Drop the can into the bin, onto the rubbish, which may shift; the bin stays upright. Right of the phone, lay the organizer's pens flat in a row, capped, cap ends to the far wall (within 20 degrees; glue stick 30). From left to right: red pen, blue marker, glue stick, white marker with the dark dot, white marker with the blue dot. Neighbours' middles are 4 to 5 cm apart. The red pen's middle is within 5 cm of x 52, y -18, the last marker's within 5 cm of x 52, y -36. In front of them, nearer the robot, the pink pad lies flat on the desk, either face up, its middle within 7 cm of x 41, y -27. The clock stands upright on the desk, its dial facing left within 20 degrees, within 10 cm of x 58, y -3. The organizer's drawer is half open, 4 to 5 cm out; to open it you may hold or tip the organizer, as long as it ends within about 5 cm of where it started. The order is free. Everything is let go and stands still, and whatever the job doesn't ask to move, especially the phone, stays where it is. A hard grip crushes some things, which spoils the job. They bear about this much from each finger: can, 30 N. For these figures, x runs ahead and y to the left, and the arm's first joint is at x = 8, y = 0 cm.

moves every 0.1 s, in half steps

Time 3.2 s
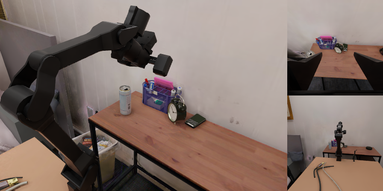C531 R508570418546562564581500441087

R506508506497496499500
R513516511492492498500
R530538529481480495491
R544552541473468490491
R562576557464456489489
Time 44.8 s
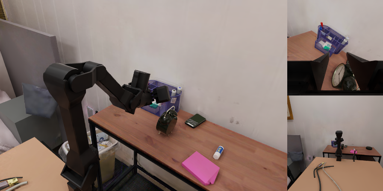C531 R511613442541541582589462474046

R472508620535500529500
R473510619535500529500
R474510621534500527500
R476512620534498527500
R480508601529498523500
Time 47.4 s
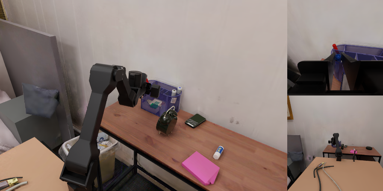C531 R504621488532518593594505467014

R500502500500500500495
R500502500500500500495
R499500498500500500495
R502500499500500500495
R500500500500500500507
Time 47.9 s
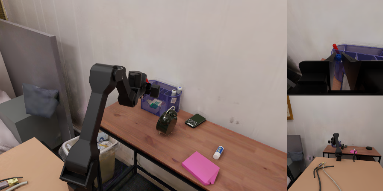C531 R504621488531518593594505467012

hold
hold
hold
R501488497
R500474493
R500454488
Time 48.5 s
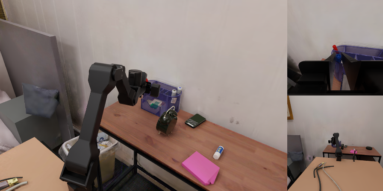C531 R504619487531519593594506467013

R501434486
R502428483
R502426483
R501408481
R499386482
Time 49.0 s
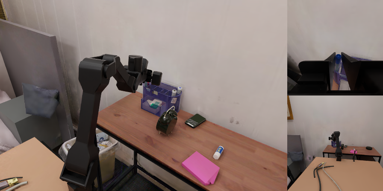C531 R504599484532519593594506467013

R506382474498502501500
R511386466497502502500
R533428444485504506500
R552468426474506510500
R574498404465510515500
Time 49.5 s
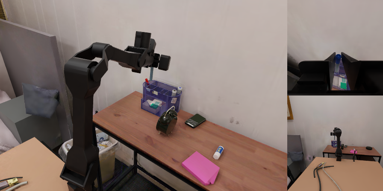C531 R513581471534533588592507462013

R581504396460510518500
R584504392460510518500
R584506392460512518500
R584514392460512518500
R583520395460510518500
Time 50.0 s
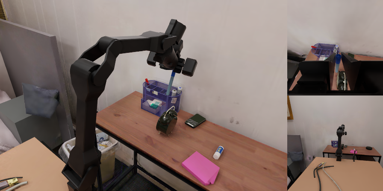C531 R535583445534566567587506450013

R584534401462508517500
R585544403462510515500
R582562414465508515500
R580576422467506514500
R575588434470506512500
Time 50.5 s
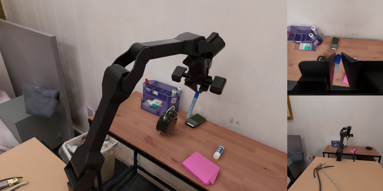C531 R556598423526587541583502444013

R571596443474504510500
R568602450478504510500
R566602451481504511500
R552586461486500508500
R537570472491500505500
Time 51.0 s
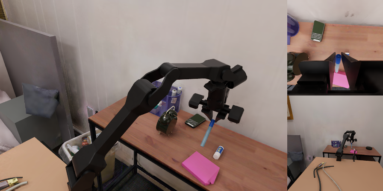C531 R570623411518595525581500442013

R522540485
R512520493
R504504500
hold
hold
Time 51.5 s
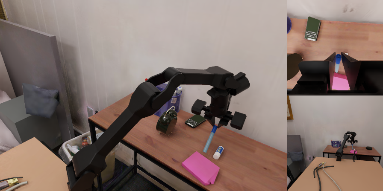C531 R572627410518595524581499442013

hold
R499510498499502503500
R497522499499504505500
R503542505497504506500
R508554514
R514560520
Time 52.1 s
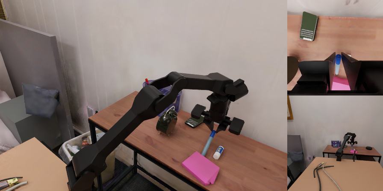C531 R573636411516596523581501441013

R516560521
R512558514
R509550508
R505536504
R501524502
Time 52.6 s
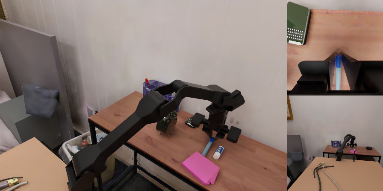C531 R575648414515596523581501441013

R500512500500502500514
R500504500500500500513
R500500500500500500508
hold
hold
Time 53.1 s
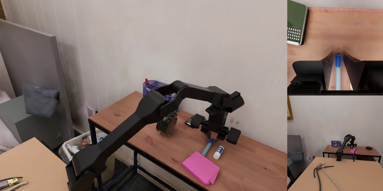C531 R575649414516596522580501440024

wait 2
R499486498
R496472498
R493434495502500496500
R490406494503500494500
R471410521510494490506
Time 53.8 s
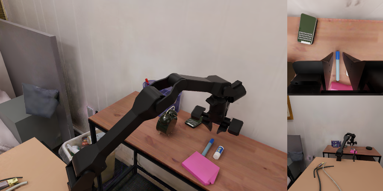C531 R573635414519595524580499441025

R451426551517490486506
R430446584524486482508
R419452599527482478505
R414454604529482474509
R413456605530482476506
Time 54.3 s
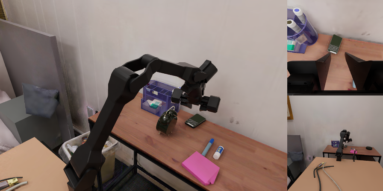C531 R555621435530583547588495452039

R415460606530482476508
R414468607530482476500
R413476605529482474505
R415482601528482477500
R419488597527484478500
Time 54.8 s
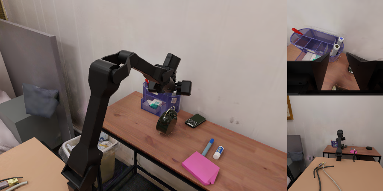C531 R533615461535561571593487465045

R422490593527484478500
R422498593527484478500
R422502593527484478500
R422502593527484478500
R423504590527484478500
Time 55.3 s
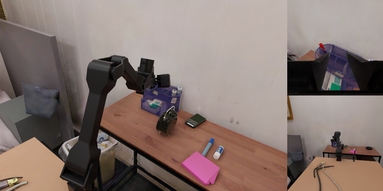C531 R513615484533535588594477474045

R434504577521486481500
R444504564518490483500
R468502541510494490500
R485500522506496494500
R497500506
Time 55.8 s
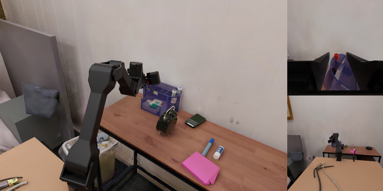C531 R504616496530522593593470477045

hold
hold
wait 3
R500508504500502500495
R503512510500502500495
R503514517500500500495
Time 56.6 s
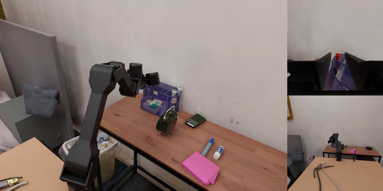C531 R503618497530522593593470478038

R504514519500500500495
R503512514500500500495
R503508510500500500495
R503502505502500499495
R501500502502500499495
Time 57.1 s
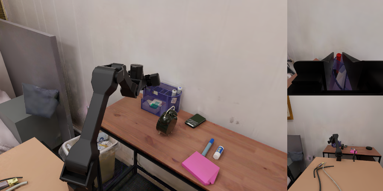C531 R504620500530522593593470477025

R500500500500500500495
R500500500500500500495
R500498500500500500495
R500500500500500500495
R500500500500500500495
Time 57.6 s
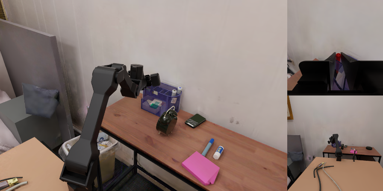C531 R505620500530522593592469477013

R500500500500500500495
R500500500500500500495
R500500500500500500495
R500500500500500500495
R500498500500500500495
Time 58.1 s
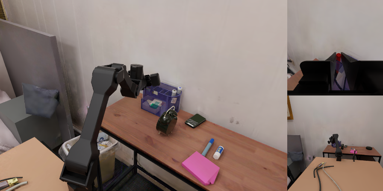C531 R504620500530522593592469477010

R500500500500500500507
hold
hold
hold
R495486499
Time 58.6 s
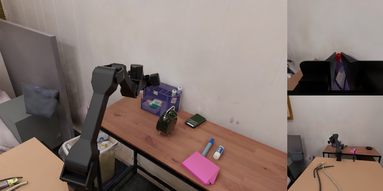C531 R504620499530522593592469477010

R490472499
R480452498
R476436495
R474424494
R475424493
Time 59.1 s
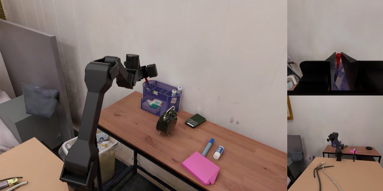C531 R499606499530522593592469478010

R471398494
R470376492
R482384480498502504500
R496406468493504508500
R535450436484512516500
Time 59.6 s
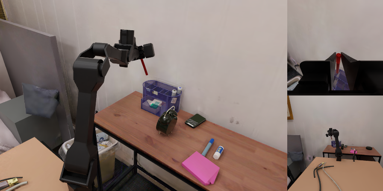C531 R496581494531526591593471477010

R561478412475516521500
R584494392469520527500
R585500387466522529500
R586498384468522528500
R586502384468522528500
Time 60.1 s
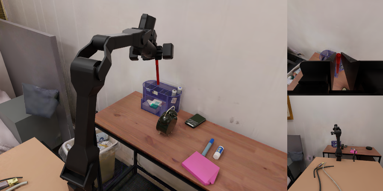C531 R517579468537557573592484465010

R587510386468522528500
R588518388468522530500
R588536392468522528500
R586548396468520528500
R583570407471518526500
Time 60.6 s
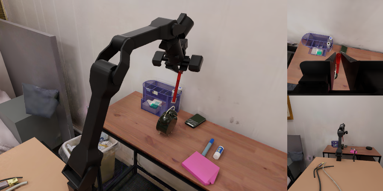C531 R540586441532583547587495451010

R580582418474518524500
R576600431477516520500
R569608440479514519500
R566614446479512516500
R566614446479510516500
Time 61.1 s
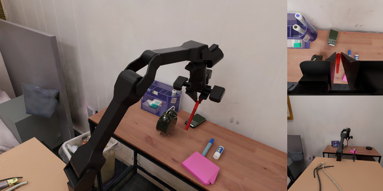C531 R558612425521594526580499441010

R554598458485506513500
R541580467489504513500
R524550482495502507500
R512524493498500504500
R505508497
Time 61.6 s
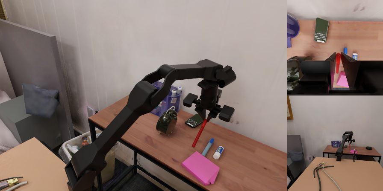C531 R565627418514597518579500439010

hold
hold
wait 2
R496512498
R494524494498502504500
R498542501
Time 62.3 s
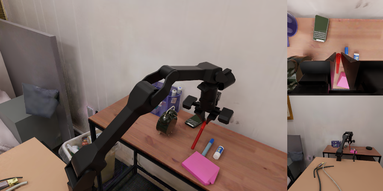C531 R564630418513598518579501439010

R505552509498502504500
R511560515
R513562518
R511558515
R508552509
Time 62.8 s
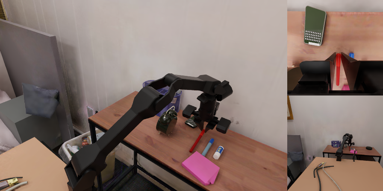C531 R566644421512598517579501438011

R505536504
R503524501
R501512502500500500514
R500506500500500500513
R500502500500500500508
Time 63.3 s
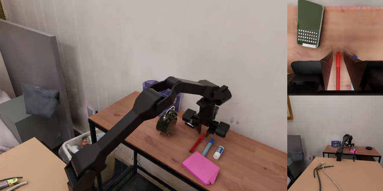C531 R567649422512598517579501438024

hold
hold
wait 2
R497486499
R496474498
R494434497502500496500
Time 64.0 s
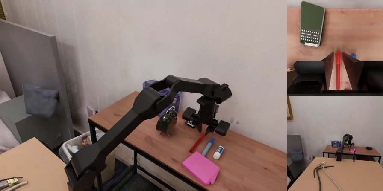C531 R566645421512598517579501438022

R491404496505500493500
R475404521517498486509
R461414548526498481509
R443430581538496474515
R432434599545496470510
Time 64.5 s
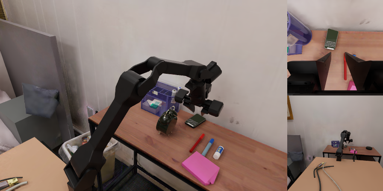C531 R558624432527589536580501440040

R429448605549496465512
R429460605549496465500
R430472602547496466505
R431480597545496470500
R443488578536496475500
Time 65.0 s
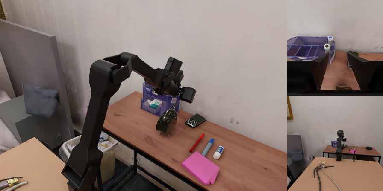C531 R540616457546557568582502443048

R455490563529498479500
R475496537518500487500
R486500520510500494500
R494500506
hold
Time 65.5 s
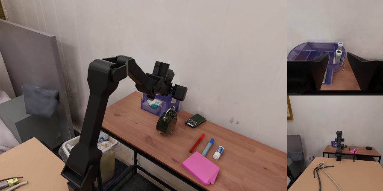C531 R535615464550545574583501444048

hold
hold
hold
R507506508500500500495
R514518513500500500495
R519522517500500500495
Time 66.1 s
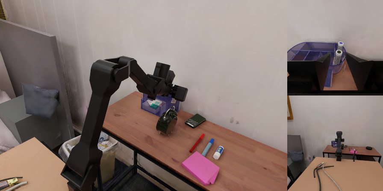C531 R536618465550545574583501444041

R519526521500500500496
R514518517500500500495
R509514511
R504506507500500500495
R500502504500500500495
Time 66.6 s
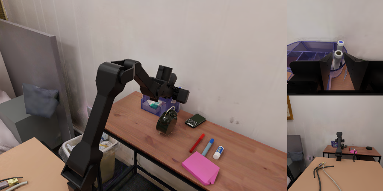C531 R539622468550545574582501443031

R500500500500500500495
R502500499500500500495
R500500500500500500495
R500500500500500500495
R500500500500500500495
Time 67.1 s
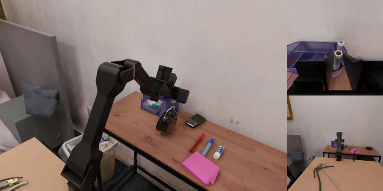C531 R539622468550545574582501443020

R500500500500500500495
R500502500500500500495
R500500500500500500495
R500498500500500500508
hold
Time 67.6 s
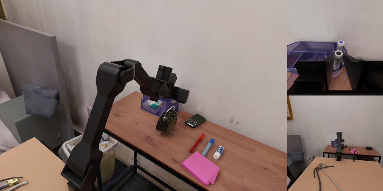C531 R539622468550545574582501443019

hold
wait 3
R500486500
R500472500
R502448499
R503432501
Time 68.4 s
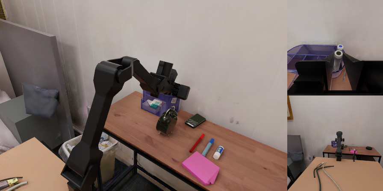C531 R539615468550545574582501443019

R502424499
R502424499
R502408496
R504392495
R515416473497500502500
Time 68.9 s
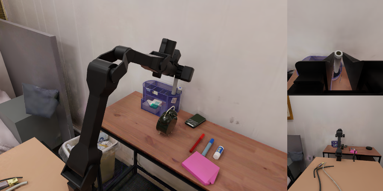C531 R540593468550545574582501443019

R526448453491500505500
R545498421484502512500
R555524399480502514500
R561540385477500516500
R563542381474500515500
